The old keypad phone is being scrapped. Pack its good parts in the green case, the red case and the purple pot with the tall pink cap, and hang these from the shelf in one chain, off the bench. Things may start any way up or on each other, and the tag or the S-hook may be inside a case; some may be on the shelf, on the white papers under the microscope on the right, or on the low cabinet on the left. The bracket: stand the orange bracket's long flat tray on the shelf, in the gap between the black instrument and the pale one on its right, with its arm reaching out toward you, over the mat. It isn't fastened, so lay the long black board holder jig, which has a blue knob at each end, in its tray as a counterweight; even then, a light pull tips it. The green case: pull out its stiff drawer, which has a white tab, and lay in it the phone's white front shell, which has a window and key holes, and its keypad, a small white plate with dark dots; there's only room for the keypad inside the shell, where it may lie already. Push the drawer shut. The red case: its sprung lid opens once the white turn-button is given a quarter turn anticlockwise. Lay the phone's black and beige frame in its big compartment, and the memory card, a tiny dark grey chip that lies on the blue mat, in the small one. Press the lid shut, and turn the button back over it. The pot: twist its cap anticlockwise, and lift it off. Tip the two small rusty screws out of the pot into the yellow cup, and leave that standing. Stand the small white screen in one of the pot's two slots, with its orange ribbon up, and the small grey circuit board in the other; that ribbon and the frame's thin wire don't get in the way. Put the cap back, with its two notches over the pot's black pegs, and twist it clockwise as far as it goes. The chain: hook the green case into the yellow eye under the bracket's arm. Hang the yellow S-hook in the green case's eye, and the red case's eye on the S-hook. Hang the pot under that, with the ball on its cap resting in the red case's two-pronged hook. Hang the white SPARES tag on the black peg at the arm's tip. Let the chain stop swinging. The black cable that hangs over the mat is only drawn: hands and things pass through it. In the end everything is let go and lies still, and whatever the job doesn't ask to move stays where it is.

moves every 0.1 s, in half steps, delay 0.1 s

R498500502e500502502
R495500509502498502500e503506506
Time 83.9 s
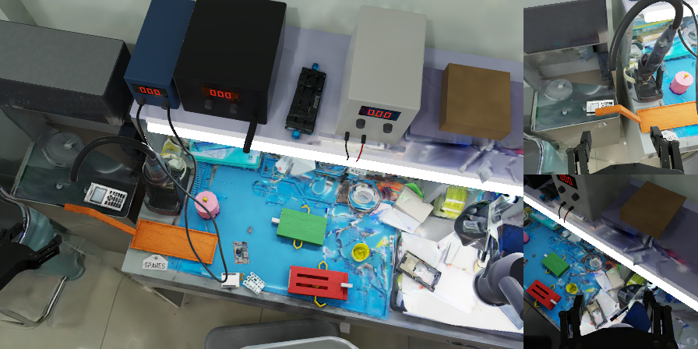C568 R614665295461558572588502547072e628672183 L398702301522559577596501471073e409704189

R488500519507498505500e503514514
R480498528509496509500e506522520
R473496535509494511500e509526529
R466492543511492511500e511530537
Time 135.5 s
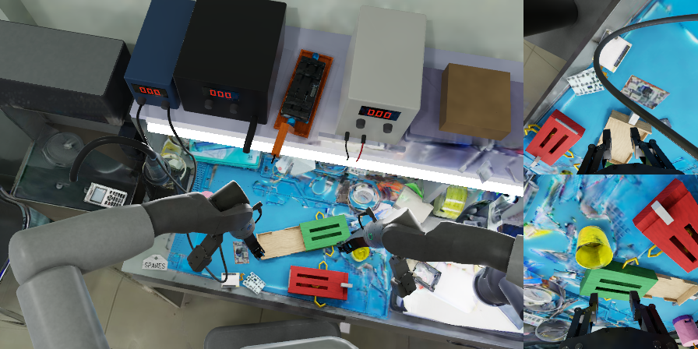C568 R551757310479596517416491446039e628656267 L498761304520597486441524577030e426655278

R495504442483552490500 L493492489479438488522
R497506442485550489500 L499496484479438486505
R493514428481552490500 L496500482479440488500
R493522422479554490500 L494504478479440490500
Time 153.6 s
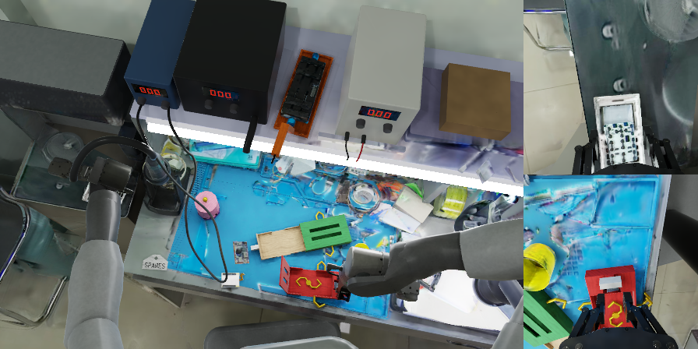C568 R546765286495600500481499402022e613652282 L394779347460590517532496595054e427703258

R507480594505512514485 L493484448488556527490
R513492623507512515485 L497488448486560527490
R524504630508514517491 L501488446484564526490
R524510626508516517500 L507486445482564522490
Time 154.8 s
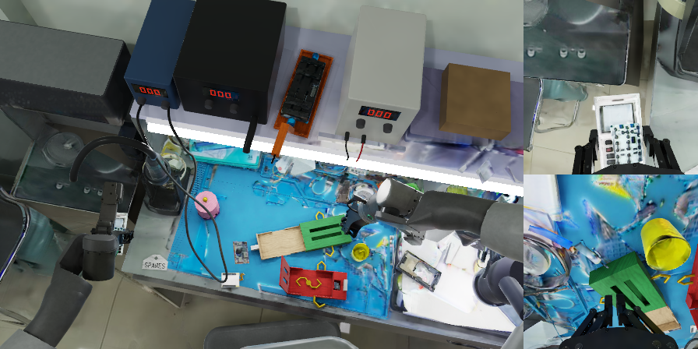C568 R551764322475596508468499405005e617651278 L414765317484588544598521494054e394688219

L633478464504538476490
L632478470508536477490
L638480473506540481490
L635480478505542488490
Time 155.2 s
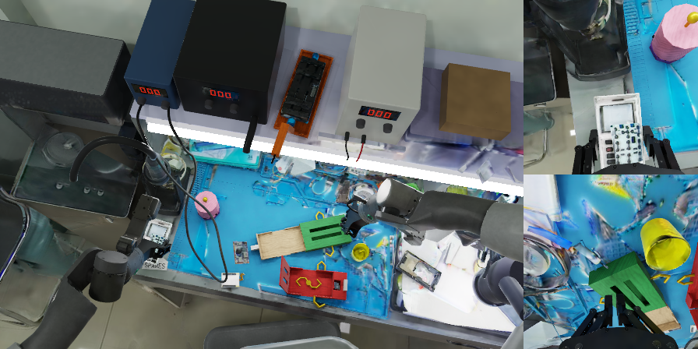C568 R551764322475596508468499405005e617652278 L441760311512587548594505468054e391683216

L631480486501548494490
Re506508495 L622482493498552500490
Re506508495 L605486504496546504490
L585492510494540505490
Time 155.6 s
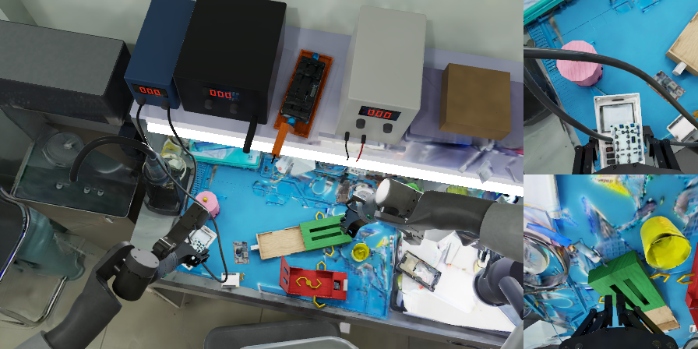C568 R550764322475596508468499405005e617652278 L466757307529587539578502437054e395689224

R504500500 L602502515494546503490
R504500500 L622508519494554501490
L636514518494554497490
L632516520497550494490
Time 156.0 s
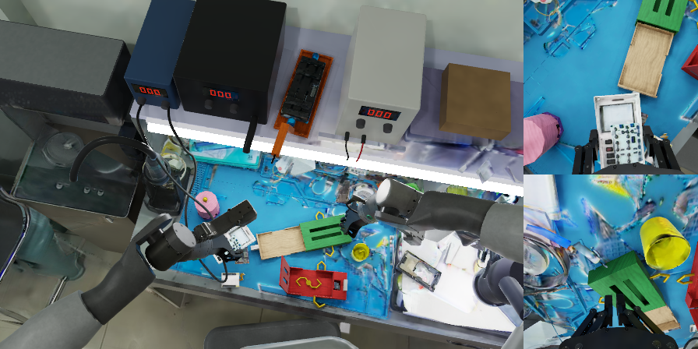C568 R550764322475596508468499405005e618653278 L489758309540589522551499414054e403692243

L628518516499544490490
L624518515501540490490
L581524511501528494490
L545528506500514496490
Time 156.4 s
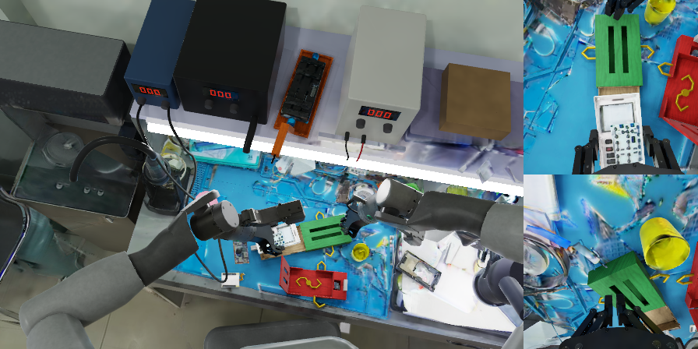C568 R550764322475596508468499405005e618653278 L514761312551585508522496403054e417691261

L512522503
L506508497
L500504498
L502502498
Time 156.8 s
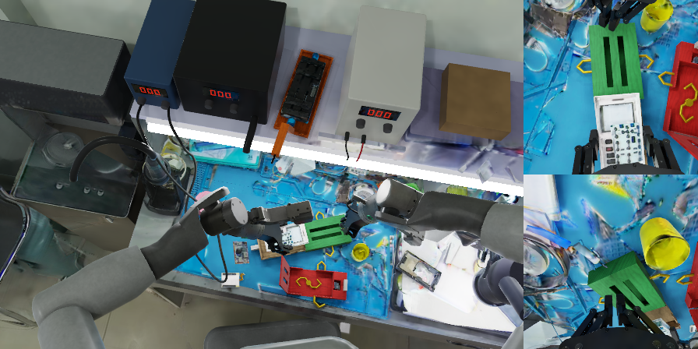C568 R550764322475596508468499405005e618653278 L518764313552585506519495402054e420691264

L502502498
L502502496
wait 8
R496514496502498500500 L491512495502500496490
R491530495 L483524492503500490490
R491530491 L479522490501500494490
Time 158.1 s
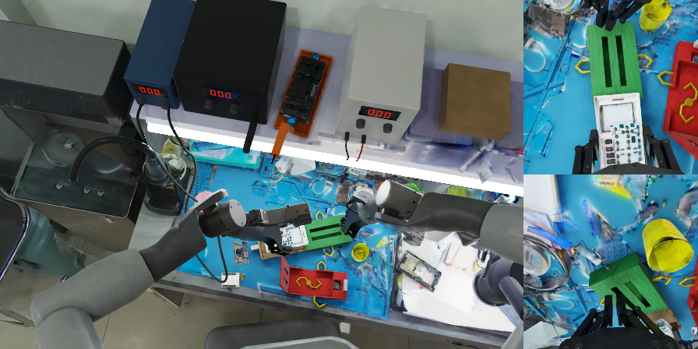C568 R550766322475596509468500405005e618653278 L517765313555583507518496402054e419692263

R495524494 L481512492
R498512498 L496508498499500506490
R498504498 L500516500495500514490
R500504498 L502518502496500522490
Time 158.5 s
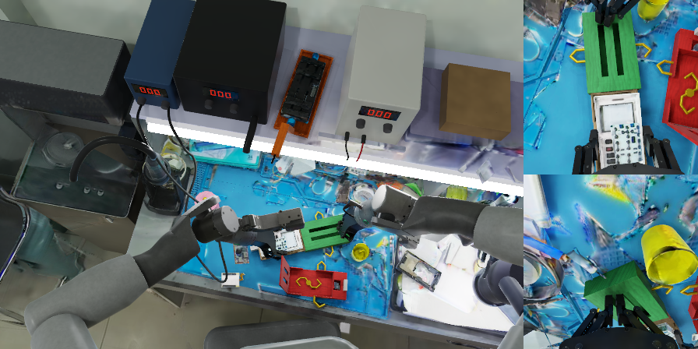C568 R549769321475596509469500405005e616655279 L515769311553584506518495402054e418692261

R500504498 L502516504496500526490
R500504498 L502508504497500516514
R500504498 L502502504498500504510
R500504498 L500500502500500500507
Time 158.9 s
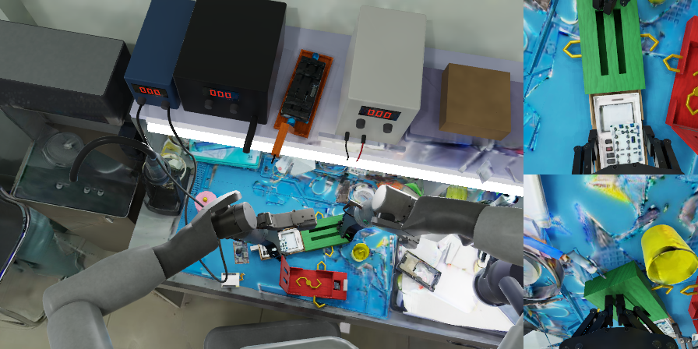C568 R549769321475596509469500405005e616655279 L515771311542591504519495402060e424692266

R500504498
R500504498
R500504498
R500504498
R500504498
R500504498
R500504498
R500504498
R500504498
R500504498
R500504498
R500504498 L492482501
R500504498 L484462499
R500504498 L478454504506516501500
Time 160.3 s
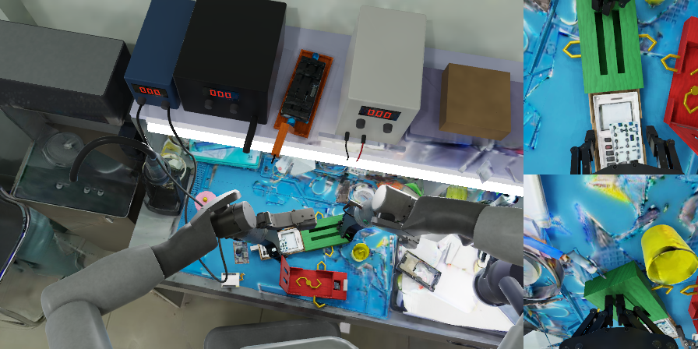C568 R549769321475596509469500405005e616655279 L514769311542591504519495402063e423690266

R500504498 L482454506512534501500
R500504498 L483462508518548502500
R500504498 L485470509522558502500
R500504498 L485480507522560504500
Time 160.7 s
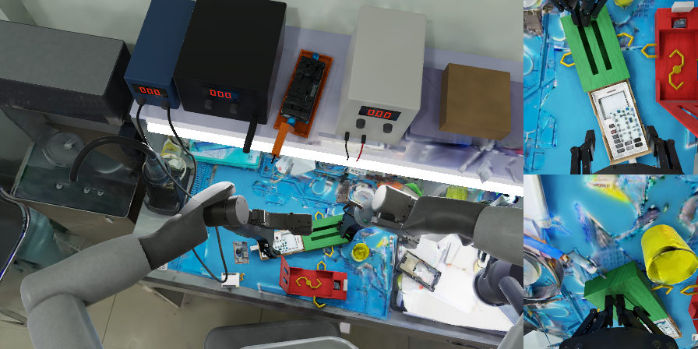C568 R549769321475596509469500405005e616655279 L512761311543590501491505401063e420680269

R500504498 L483488508521560508500
R500504498 L481498508521560508466e507480511
R500504498 L483502508521560508466e507490507
R500504498 L484510503519558508478
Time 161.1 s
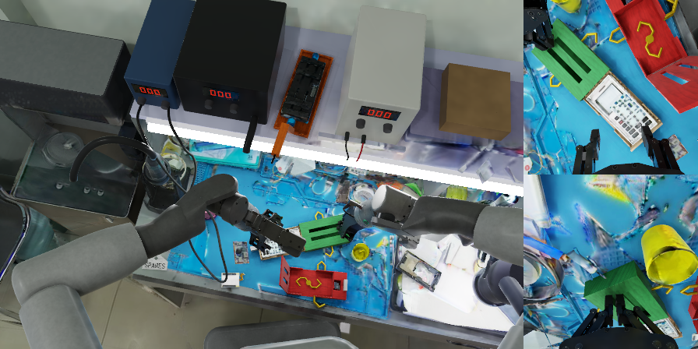C568 R549769321475596509469500405005e616655279 L509759312538592497447519418043e420673272

R500504498 L484512503519560510495
R500504498 L480516502519560510500
R500504498 L478516504519560510500
R500504498 L476516502517560510500
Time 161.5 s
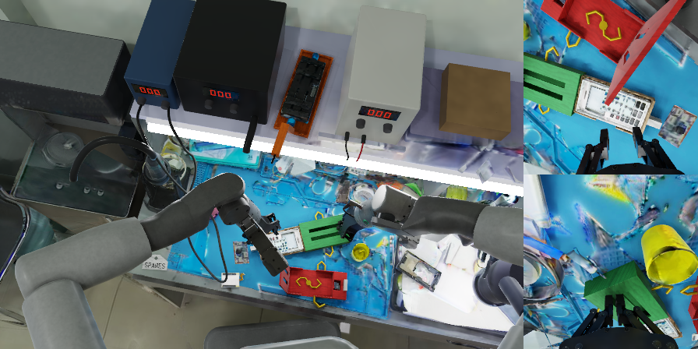C568 R549769321475596509469500405005e616655279 L506761312530595495415524453030e422670274

R500504498 L478512502517560508500
R500504498 L476508502517560508500e500498500
R500504498 L476504500517562508500e496502498
R500504498 L482500498516560505500
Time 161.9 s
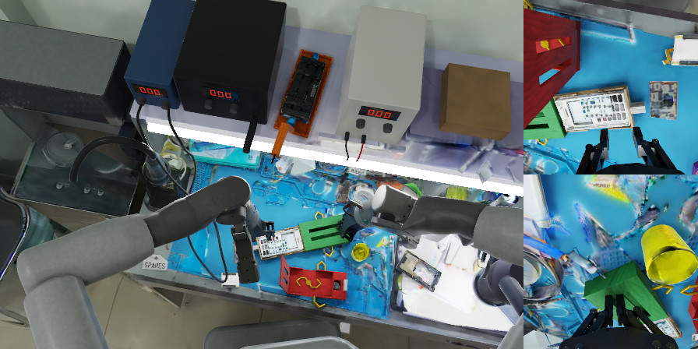C568 R549769321475596509469500405005e616655279 L501763312521598496402521500030e424668275

R500504498 L482496496514560505500
R500504498 L482496496513562507500
R500504498 L484496495513562507500
R500504498 L489500491512562505500
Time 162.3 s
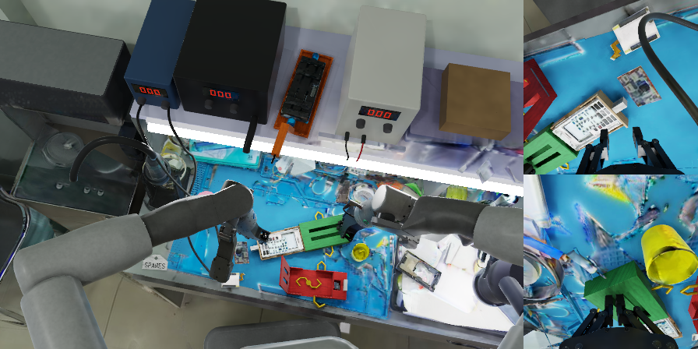C568 R549769321475596509469500405005e616655279 L498763312515599498413514547030e423667275

R500504498 L493502491511562505500
R500504498 L499508488509562505500
R500504498 L503514486507562505500
R500504498 L507518483505562506500e532456523
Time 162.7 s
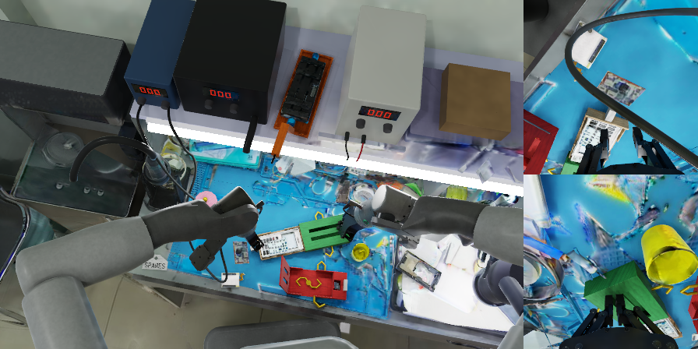C568 R549769321475596509469500405005e616655279 L496764310510599501444505583030e424667276

R500504498 L503520486507562507500e545432530
R500504498 L494524497507544507500
R500504498 L494532497503522506500
R500504498 L496536500502508502500
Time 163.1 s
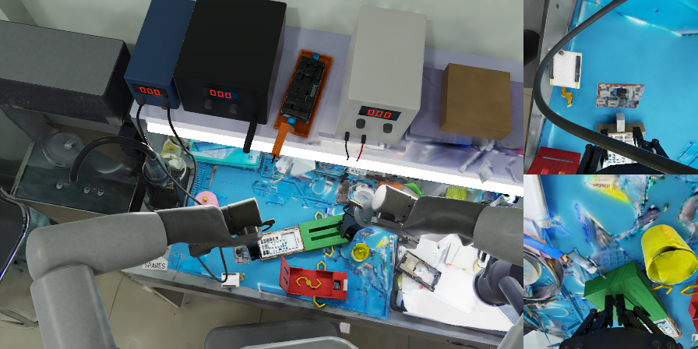C568 R549769321475596509469500405005e616655279 L497768308507600501477501597030e430659280

R500504498 L498536500
R500504498 L496522498500500500469e514498505
R500504498 L498508500500500500469e512490505
R500504498 L497500506502500502482
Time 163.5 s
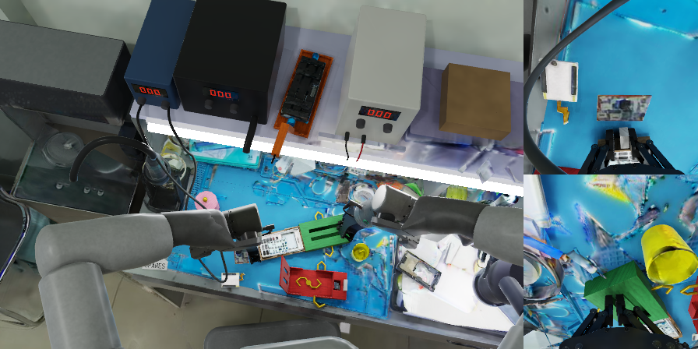C568 R549769321474596509469500405005e616655279 L497774307507600501479501598014e432660281

R500504498 L500502502500500500490
R500504498 L500500502500500500490
R500504498 L500500502500500500490
R500504498
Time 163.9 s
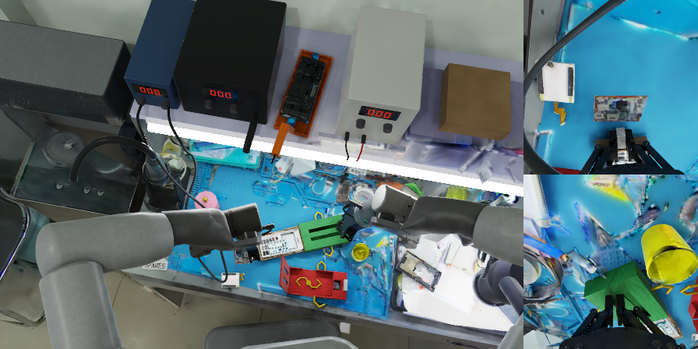C568 R549769321474596509469500405004e616655279 L497774308507600501479500598010e434660281

R500504498
R500504498
R500504498
R500504498
R500504498
R500504498
R500504498
R502504498 L516500505
R502504498 L533500507
R502504498 L551500509
R502504498 L559500511
R502504498 L563500512e560504515
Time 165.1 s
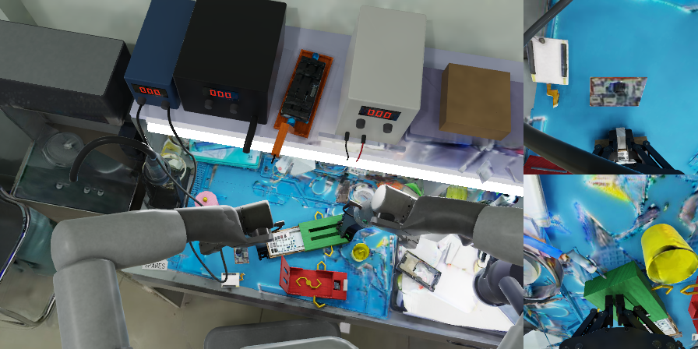C568 R549769321474596509469500405004e616655279 L504774310506600501479500598010e439661283

R502504498 L563502512e561504512
R502504498 L561500512
R502504498 L561500512
R502504498 L551500509
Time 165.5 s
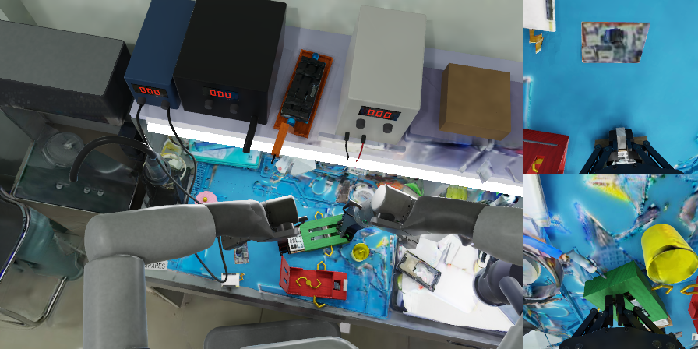C568 R549769321474596509469500405004e616655279 L516774312506600501480500598010e450662285

R502504498 L541500506
R502504498 L531500505
R502504498 L524500504
R502504498 L514500501
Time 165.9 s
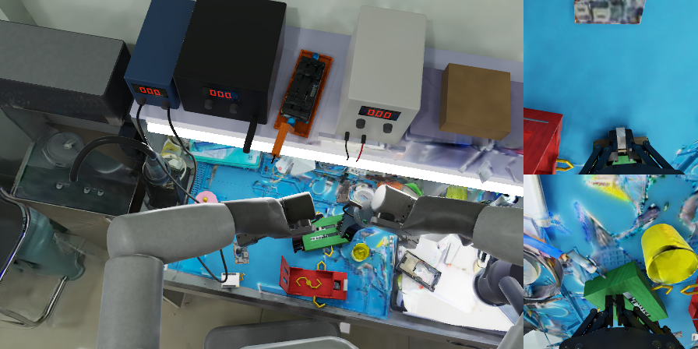C568 R549769321474596509469500405004e616655279 L523774314506600501480500598010e457664285

R502504498 L506500499
R502504498
R502504498
R502504498
R502504498
R502504498
R502504498
R502482498
R502462498
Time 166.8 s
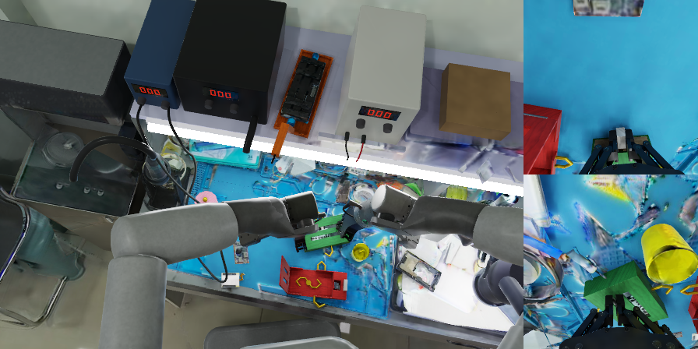C568 R549769321475596508469500405004e617655279 L524774314506600501479500598010e458664285

R488456477502500498500
R478464454503498494500
R460478413499488488529
R452486390496480482529
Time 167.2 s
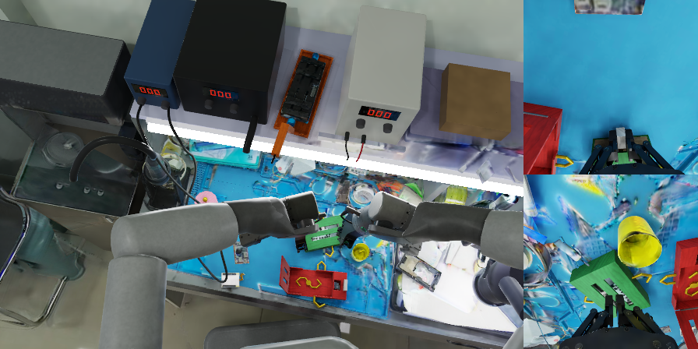C568 R547763314480598509470502405009e617653278 L524774314507600501479500598010e458664285

R437504383494474480519
R433522388492472479500
R450526414492480481500e411512554
R466524441493488485500e416498544
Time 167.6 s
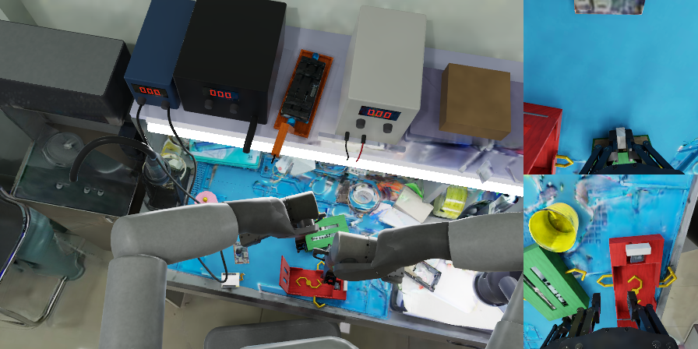C568 R537765292494600503485502401033e608656285 L524774314507600501479500598010e458664285

R488512481497494490500
R496502498
hold
hold
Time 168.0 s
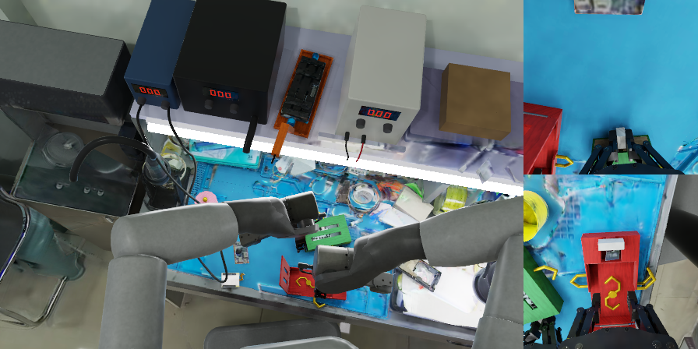C568 R534767287499600500488500401033e599656290 L524774314507600501479500598010e458664285

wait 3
R498520500
R498538500
R500540496
R500532496e479504508
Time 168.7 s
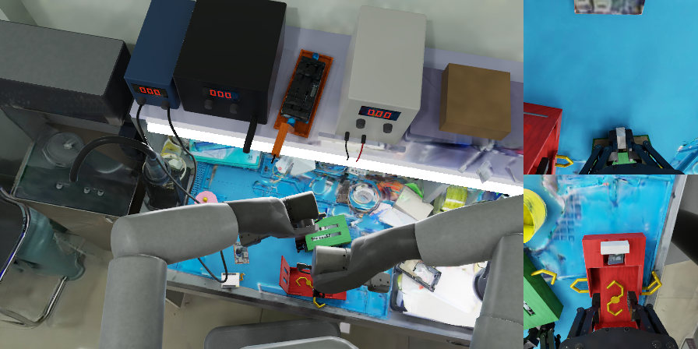C568 R534771288499600500489500401033e597657291 L524774314507600501479500598010e458664285

R500518496500500500481e483496508
R502504502502500498481
R502500502502500500488
R500500502500500500493
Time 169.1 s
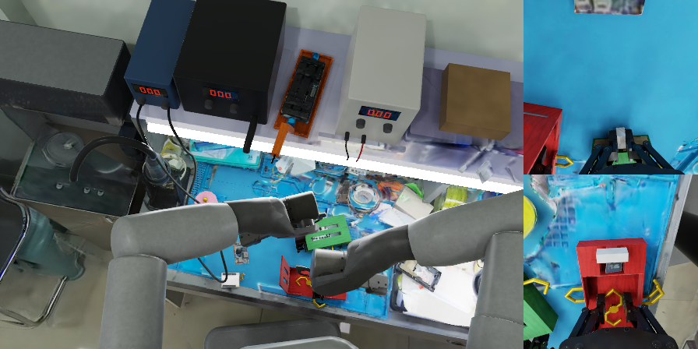C568 R534774287500600500488500401022e595658291 L524774314507600501479500598010e458664285

R500500500500500500493
R500500502500500500493
hold
hold
